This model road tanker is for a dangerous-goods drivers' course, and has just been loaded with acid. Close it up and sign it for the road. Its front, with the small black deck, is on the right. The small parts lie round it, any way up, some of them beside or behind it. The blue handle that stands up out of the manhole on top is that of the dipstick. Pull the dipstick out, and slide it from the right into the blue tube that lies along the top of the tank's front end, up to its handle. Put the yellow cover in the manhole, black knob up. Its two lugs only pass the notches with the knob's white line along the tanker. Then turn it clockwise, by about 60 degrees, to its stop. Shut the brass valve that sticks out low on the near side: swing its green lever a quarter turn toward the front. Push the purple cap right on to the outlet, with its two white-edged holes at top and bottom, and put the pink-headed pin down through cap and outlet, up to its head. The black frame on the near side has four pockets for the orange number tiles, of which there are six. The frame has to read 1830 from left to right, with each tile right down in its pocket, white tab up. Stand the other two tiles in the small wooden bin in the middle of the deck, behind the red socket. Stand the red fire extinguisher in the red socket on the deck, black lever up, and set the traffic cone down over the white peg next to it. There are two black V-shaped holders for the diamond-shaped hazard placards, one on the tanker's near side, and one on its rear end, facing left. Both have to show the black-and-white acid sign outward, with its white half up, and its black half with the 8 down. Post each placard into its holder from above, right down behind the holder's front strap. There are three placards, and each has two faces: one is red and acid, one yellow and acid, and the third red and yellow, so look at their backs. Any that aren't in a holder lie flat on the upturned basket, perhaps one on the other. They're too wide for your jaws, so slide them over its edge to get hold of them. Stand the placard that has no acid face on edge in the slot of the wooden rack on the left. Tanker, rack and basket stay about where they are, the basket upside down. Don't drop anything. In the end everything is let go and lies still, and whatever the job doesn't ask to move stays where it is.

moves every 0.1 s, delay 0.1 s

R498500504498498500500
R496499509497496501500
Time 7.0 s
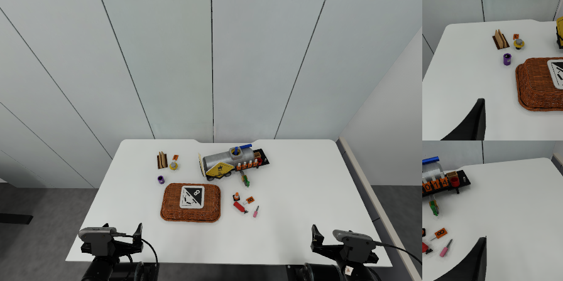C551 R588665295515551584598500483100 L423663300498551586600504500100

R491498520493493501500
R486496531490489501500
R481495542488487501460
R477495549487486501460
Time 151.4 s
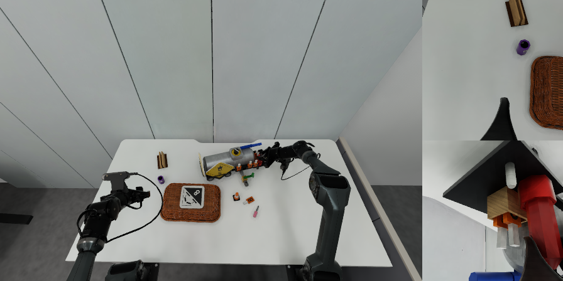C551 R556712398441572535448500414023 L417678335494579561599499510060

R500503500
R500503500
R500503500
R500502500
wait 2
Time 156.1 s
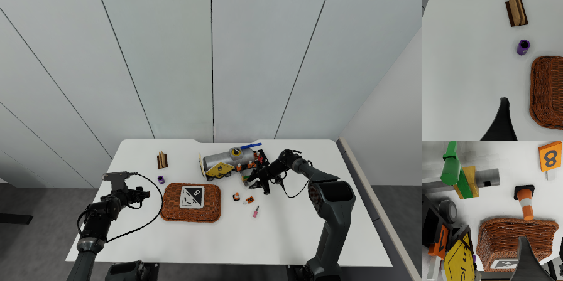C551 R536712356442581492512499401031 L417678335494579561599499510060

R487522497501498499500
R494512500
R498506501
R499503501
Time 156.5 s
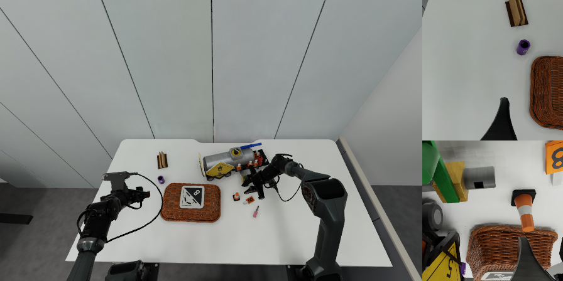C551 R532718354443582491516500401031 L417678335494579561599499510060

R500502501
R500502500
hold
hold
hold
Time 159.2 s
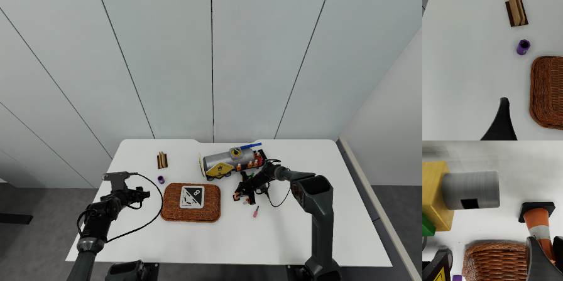C551 R524730353443582491517501401015 L417678335494579561599499510060

R500500500500500500487
R500500500500500500487
R500500500500500500487
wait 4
R500493500
R500485500
R501467500
R501450500
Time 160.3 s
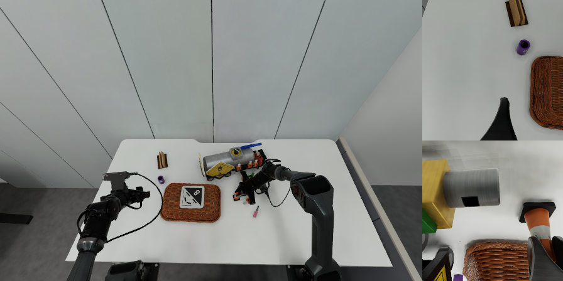C551 R524728353443582492516501401014 L417678335494579561599499510060

R508432507502504499490
R514421514503509498490
R527423529505518498490
R537430540507525499490
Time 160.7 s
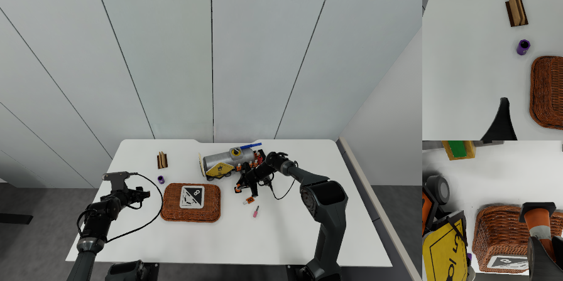C551 R526708356444582497511504401014 L417678335494579561599499510060

R549444552508531500490
R554453558508534501490
R555465561508534502490
R555473562508534503490
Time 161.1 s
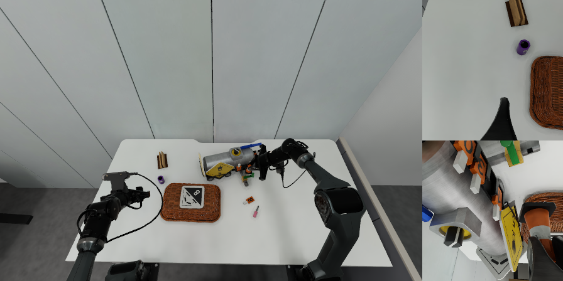C551 R539691372446582520479510403014 L417678335494579561599499510060

R552483558507531504490
R548492553505528505490
R540501544503523505490
R534506537502520504490
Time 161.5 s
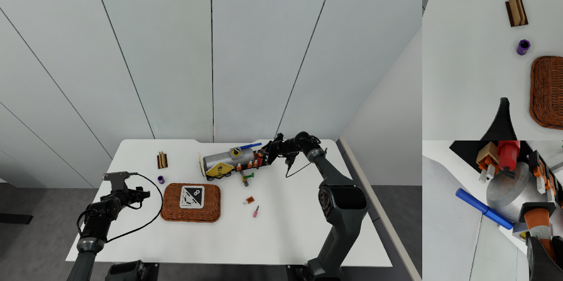C551 R555687390454578542448514416014 L417678335494579561599499510060

R527511529500516503490
R524514524499514503490
R520520518497511503490
R518524514496509503490
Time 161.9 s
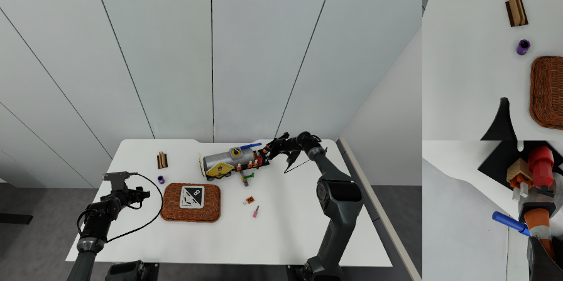C551 R562693398459578547435511425014 L417678335494579561599499510060

R514527510495507502490
R511528507495506501490
R508527504495505501490
R507525502496504501490
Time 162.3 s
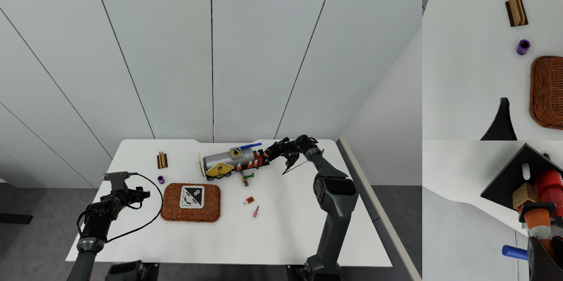C551 R565703399460580544431505428014 L417678335494579561599499510060

R506519501497503501490
R506515501497502501490
R505509501
R505503501
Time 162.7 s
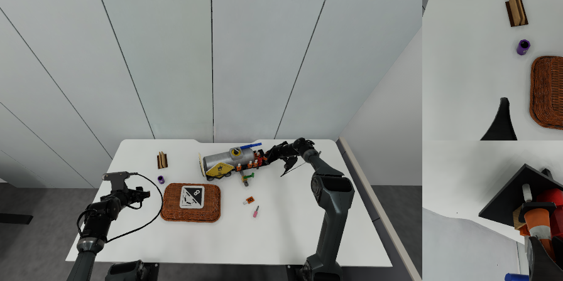C551 R565711399460582541429501429014 L417678335494579561599499510060

R504498502
R504497502
R504497502
R504497502
R504497502
R504497502
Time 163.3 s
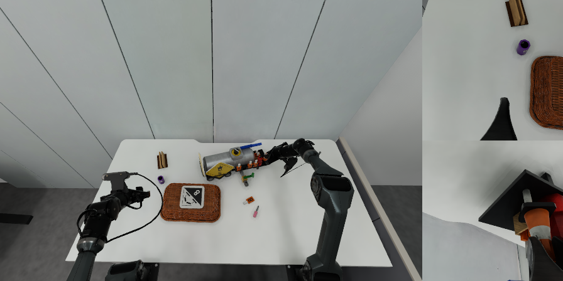C551 R566712399460582541429500429014 L417678335494579561599499510060

R502498501
hold
hold
hold
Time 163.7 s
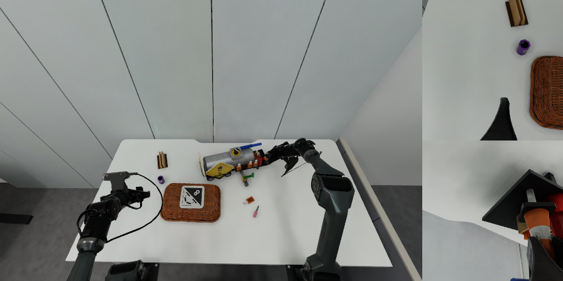C551 R567712400461582541429501430014 L417678335494579561599499510060

R501500500500500499490
R502502500
R502502500
R502501499
R502501499
R502501499
R501501499
hold
R501502499
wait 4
R501501500500500499490
R501502499
R501503499
R500504499499500499490
R500505500
R499505500
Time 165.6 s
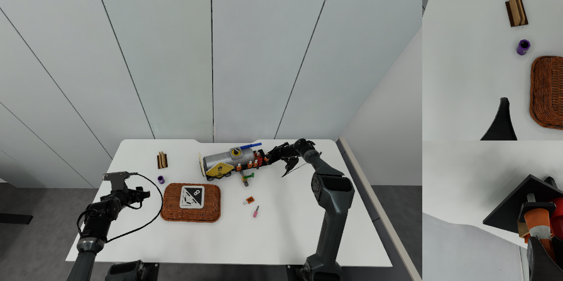C551 R567712399462583541429501430014 L417678335494579561599499510060

R499506500499500500490
R498506500
R498506500
R498506500
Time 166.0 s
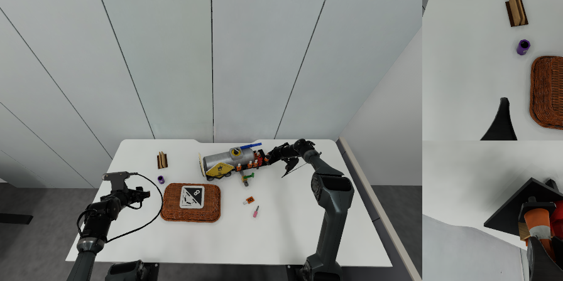C551 R568713399462583541429502430014 L417678335494579561599499510060

R498505500
R498505500
R498505500
R498505500
R498504499
R498503499
hold
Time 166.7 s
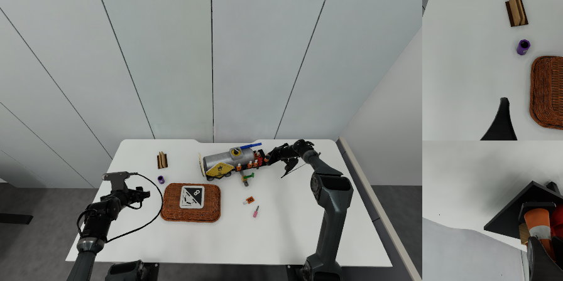C551 R568715399462583540428501430014 L417678335494579561599499510060

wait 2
R498505500
R498510501
R499512501
R499510500
R499505500
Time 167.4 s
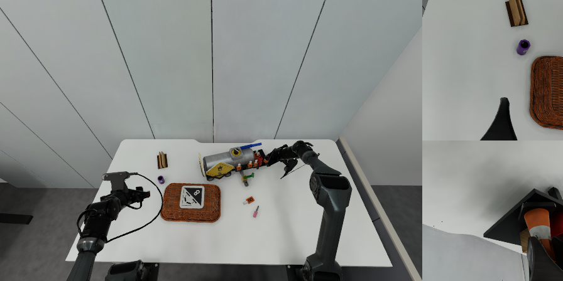C551 R568718399462584540428501430014 L417678335494579561599499510060

R500503500
R500502499
R500502499
R500503499
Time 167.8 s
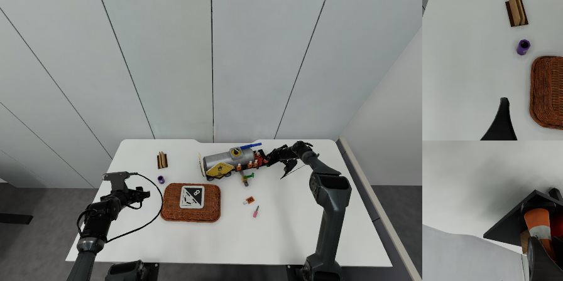C551 R568718399462583540428501430014 L417678335494579561599499510060

R500503499
R500502499
R500502499
R500502499
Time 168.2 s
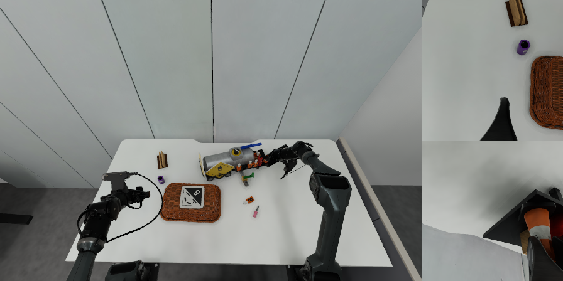C551 R568718400462583540428501430014 L417678335494579561599499510060

R500502499
R500502499
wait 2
R500501500499500499514
R500502500499500499509
R500501500500500500506
R499496501
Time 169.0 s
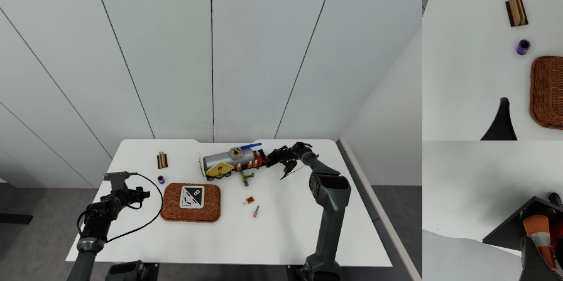C551 R568720399462584539428500430023 L417678335494579561599499510060

R499493503
R499492504
R499492504
R502487500
R505482497
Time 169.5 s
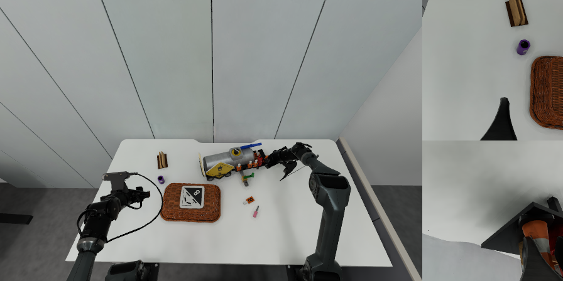C551 R568720398462584539428500430022 L417678335494579561599499510060

R510473491
R514468484
R511472478500492496500
R504478475501484492500
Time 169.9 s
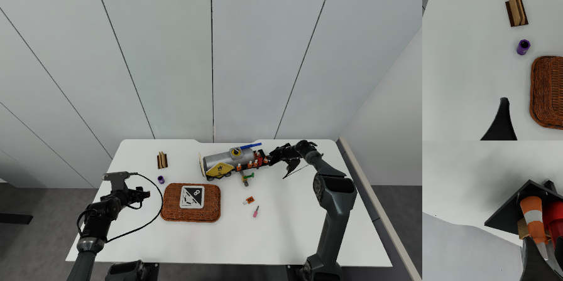C551 R569711397462582542428503430022 L417678335494579561599499510060

R492489472503472486500
R484496469504464483500
R478501468505457481510
R474503468506454481510
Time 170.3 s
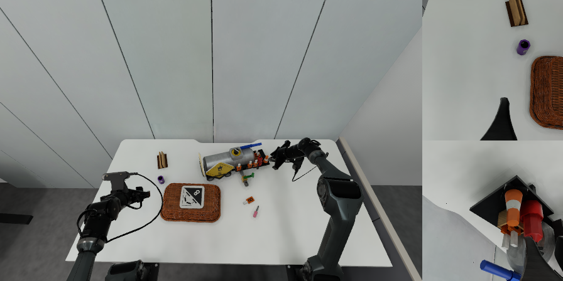C551 R568705390463586536452516413025 L417678335494579561599499510060

R474505468506453481505
R475506469506452481500
R477506470506452482500
R479507470506451482500
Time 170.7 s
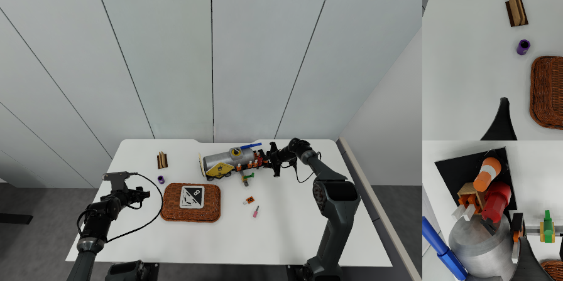C551 R559706382464590526498527404032 L417678335494579561599499510060

R480507470505451483500
R481507470505451484500
R483507471504451484500
R484508471504451484500
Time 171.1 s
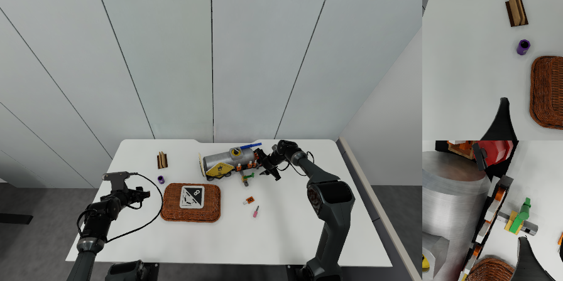C551 R550708373470595513558529424032 L417678335494579561599499510060

R486508472503451485500
R487507473503450485500
R488507474502450486500
R489507474502450485500
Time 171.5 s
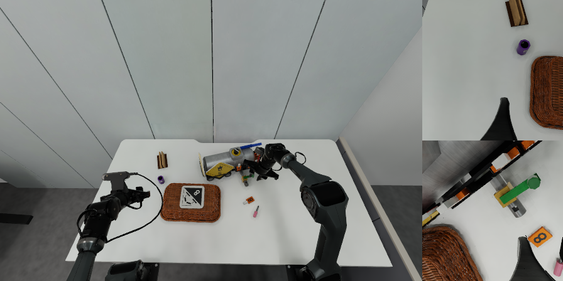C551 R543710365480598504593521468032 L417678335494579561599499510060

R490506475501451485500
R491506476500451485500
R492506477500451486500
R493507478499450485500
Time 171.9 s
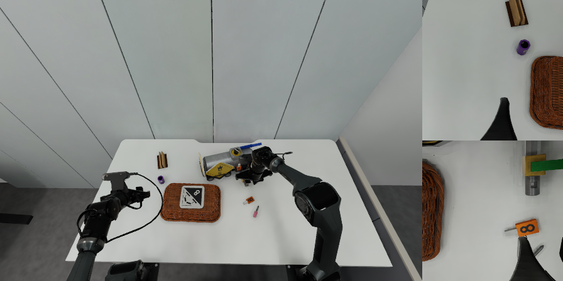C551 R538711358493600499597507523032 L417678335494579561599499510060

R494508479498450485500
R494507480498451484500
R495509481497451484500
R496510482496451483500
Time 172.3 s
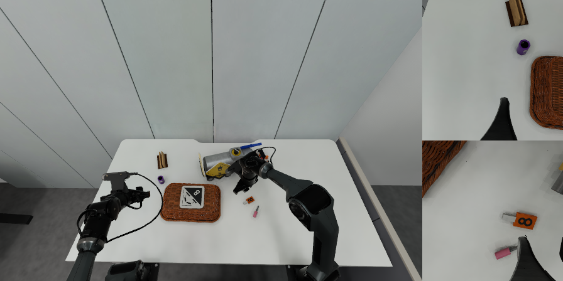C551 R534712352506600500570496571032 L417678335494579561599499510060

R497511483496451482500
R497510484495452481500
R497511486495452481500
R497512487495452480500
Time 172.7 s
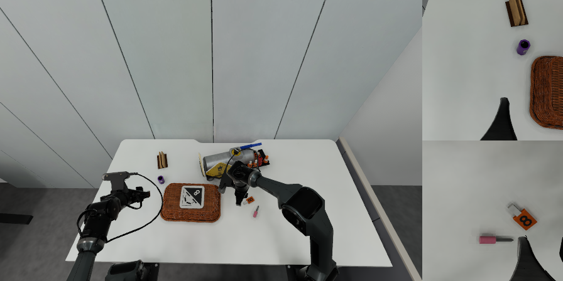C551 R530714347521598505521491597032 L417678335494579561599499510060

R499514490495455481500
R500516492495458481500
R504522498496468485500
R507527502497475488500
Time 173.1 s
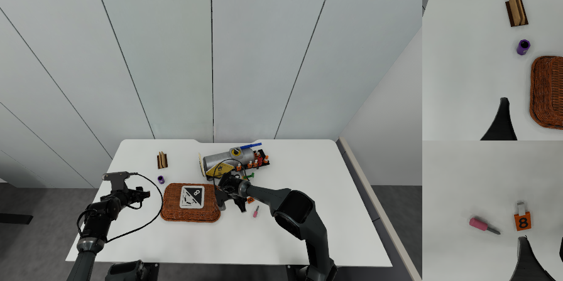C551 R528717343534593513472497596032 L417678335494579561599499510060

R509526504499486493500
R510523504500492495500
R507515503500497497500
R506509502
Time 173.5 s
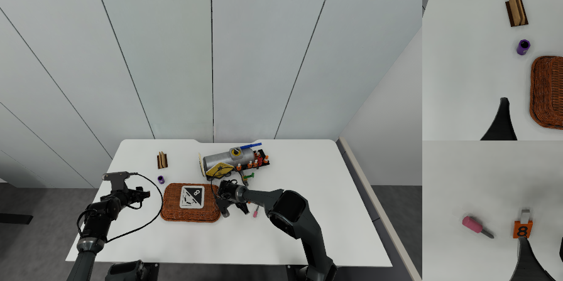C551 R530724344537591518456501590032 L417678335494579561599499510060

R506505502
R506504502
R505504501
R505504501
R504503501
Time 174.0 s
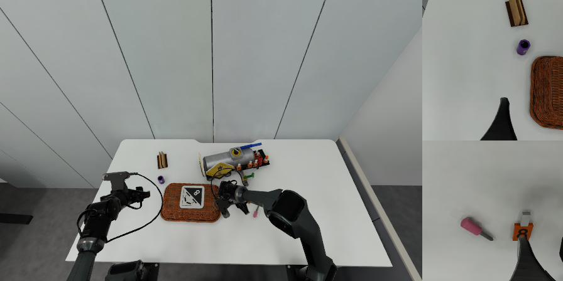C551 R530725344538591518455501589032 L417678335494579561599499510060

R504502501
R503501500
hold
hold
